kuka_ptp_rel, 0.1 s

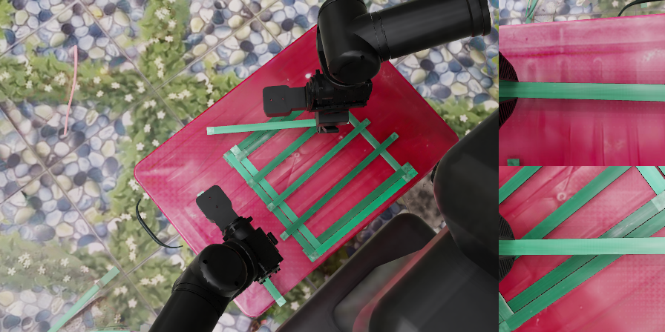R joints -46 -30 79 -86 -70 73 -22, 333 -148 47, 4 -3 -100, 78 -62 5, 14. L joints -41 45 -94 -101 117 22 59, 229 144 34, -1 0 -100, -11 -99 1, 14. Camera 158 220 1230, 17 -16 -97, -68 -73 0

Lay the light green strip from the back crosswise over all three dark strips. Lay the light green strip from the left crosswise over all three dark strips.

R: PTP_REL {A1 3.69, A2 -0.24, A3 -4.00, A4 -0.45, A5 -5.03, A6 -0.29, A7 -7.45}
R: GRIP(7.4)
L: GRIP(7.5)
